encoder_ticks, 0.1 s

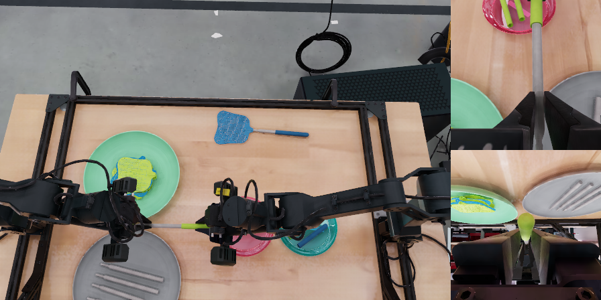R joints 3 104 61 3 2 3, -20 26 133, 1 79 -62, -100 1 1, 12. L joints -5 66 39 -23 -3 -3, -20 150 138, 0 -65 -76, -100 1 -1, 8. Camera -189 -28 1021, 37 0 -93, 2 -100 1
2084,3227,2737,2081,2076,2087,12,1993,2794,2487,1791,2009,2014,8

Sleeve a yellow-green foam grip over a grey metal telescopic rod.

2084,3227,2737,2081,2076,2087,0,1993,2793,2485,1794,2009,2014,20
